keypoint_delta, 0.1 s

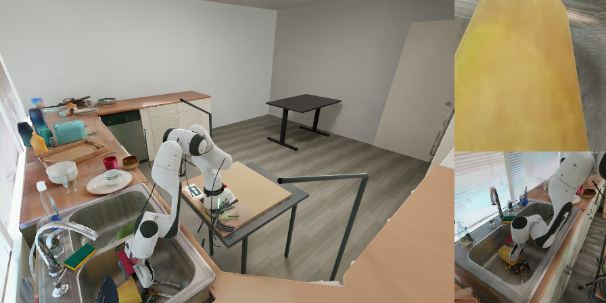R -418 949 633, -35 94 0, -66 -25 71, 11. Camera 814, 0 44 90, 100 0 0

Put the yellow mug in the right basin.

R500489500493498510508504494
